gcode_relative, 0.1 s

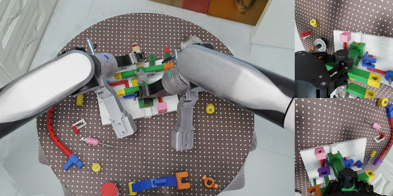R 448 13 127, 5 41 -91, -25 89 39, 24. L 528 60 144, 45 -33 -83, -25 85 -47, 44. Camera 123 -6 1075, 32 2 -95, 6 -100 0

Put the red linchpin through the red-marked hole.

T1 G91 G1 X0.0 Y0.0 Z0.0 A0.0 B0.0 C0.0 S0.0
T2 G91 G1 X-14.0 Y15.7 Z2.7 A3.1 B2.8 C1.1 S25.0
